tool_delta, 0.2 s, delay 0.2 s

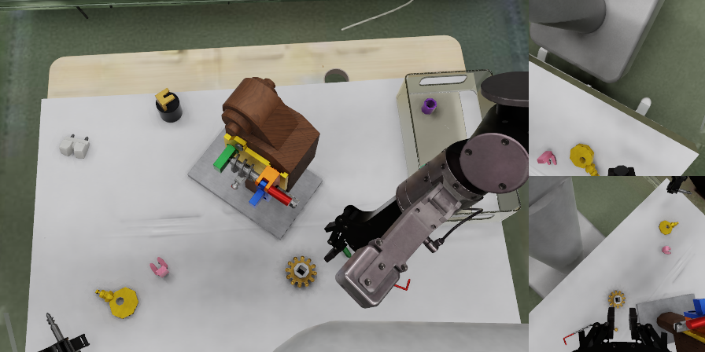R 94 689 127, -48 84 -26, -69 -18 70, 17. L -292 884 23, 19 96 22, -83 28 -48, 17. Camera 964, 0 95 32, 100 0 0

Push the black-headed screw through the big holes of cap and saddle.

R500500501500500501499 L516475485516488473483
